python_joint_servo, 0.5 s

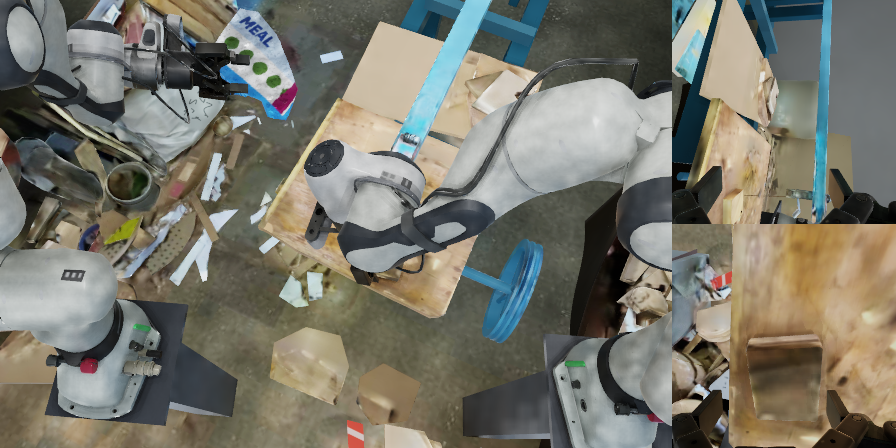R joints 48 26 19 -121 -12 124 -3, 191 -39 38, -10 -33 -94, 98 -22 -3, 88. L joints 7 26 -2 -128 -87 101 63, 531 262 158, 14 -97 -18, 3 -18 98, 88. Camera -157 29 1057, 38 3 -92, 8 -100 1
right.servo_j([0.835, 0.447, 0.328, -2.119, -0.209, 2.170, -0.044])
right.gripper.move(0.088)
left.servo_j([0.122, 0.448, -0.043, -2.233, -1.522, 1.770, 1.094])
left.gripper.move(0.088)

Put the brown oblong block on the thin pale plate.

right.servo_j([0.836, 0.438, 0.327, -2.132, -0.258, 2.172, -0.037])
